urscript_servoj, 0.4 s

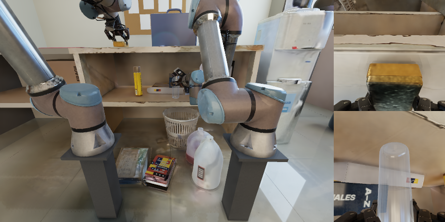R joints 95 -49 129 -240 -71 -6, 597 -34 109, 86 40 -31, -42 91 1, 53. L joints 70 -108 113 -133 -77 -15, 534 317 387, 64 0 -77, 0 100 0, 60. Camera -461 3 333, 92 3 -38, 2 -100 -1
servoj([1.6611, -0.8598, 2.2497, -4.1876, -1.2445, -0.0969]) # right
rq_move(100) # right
servoj([1.2248, -1.8835, 1.9804, -2.3265, -1.3526, -0.2595]) # left
rq_move(81) # left

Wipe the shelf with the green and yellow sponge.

servoj([1.6567, -0.8457, 2.2453, -4.1964, -1.2345, -0.1008]) # right
rq_move(0) # right
servoj([1.2236, -1.8857, 1.9931, -2.3379, -1.3517, -0.2606]) # left
rq_move(0) # left
